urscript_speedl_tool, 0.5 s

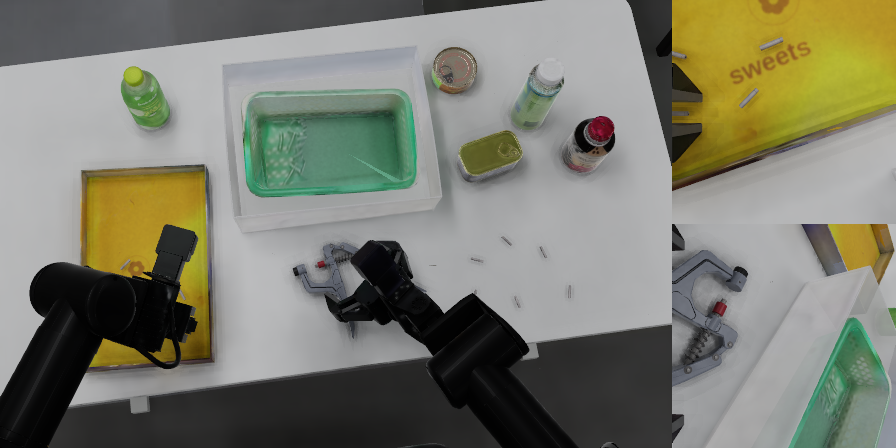R 21 1342 305, -56 65 52, 69 0 73, 107. L -249 1333 218, 3 99 10, 96 0 -27, 17. Camera 1368, 0 96 27, 100 0 0

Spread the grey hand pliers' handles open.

speedl(in_tool([-0.014, -0.001, 0.012, 0.00, 0.00, 0.00]), a=5) # right
rq_move(0) # right
speedl(in_tool([0.000, 0.000, 0.020, 0.00, 0.00, 0.00]), a=5) # left
rq_move(216) # left
